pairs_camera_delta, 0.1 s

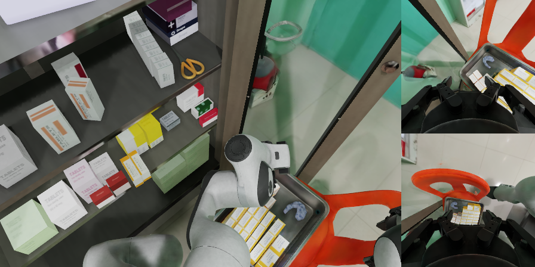R 394 250 659, -1 50 87, -57 71 -42, 85. L 242 111 973, 47 23 85, 1 96 -27, 85. Camera 1164, 0 -50 -87

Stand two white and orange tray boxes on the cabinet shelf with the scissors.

L: position x=+24 y=+16 z=+45 rotation rx=-3.6 ry=-0.8 rz=-13.4
